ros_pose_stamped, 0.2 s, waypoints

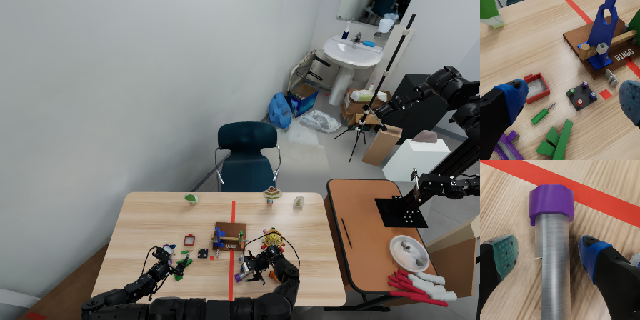R 206 -76 22, -32 69 -65, 91 41 -1, 46. L 271 205 194, 76 -47 -44, -53 -85 0, 74. Camera -68 -62 1273, 62 0 -78, -1 -100 -1
right_pose: {position: {x: 0.2063, y: -0.0761, z: 0.0220}, orientation: {x: -0.497, y: -0.761, z: -0.223, w: 0.353}}
right_gripper: {position: 0.0463}
left_pose: {position: {x: 0.2712, y: 0.2051, z: 0.1943}, orientation: {x: 0.816, y: -0.231, z: 0.510, w: 0.145}}
left_gripper: {position: 0.0743}

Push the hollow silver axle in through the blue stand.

right_pose: {position: {x: 0.2056, y: -0.0725, z: 0.0179}, orientation: {x: -0.497, y: -0.761, z: -0.224, w: 0.351}}
right_gripper: {position: 0.0422}
left_pose: {position: {x: 0.2713, y: 0.2051, z: 0.1942}, orientation: {x: 0.816, y: -0.232, z: 0.510, w: 0.145}}
left_gripper: {position: 0.0746}
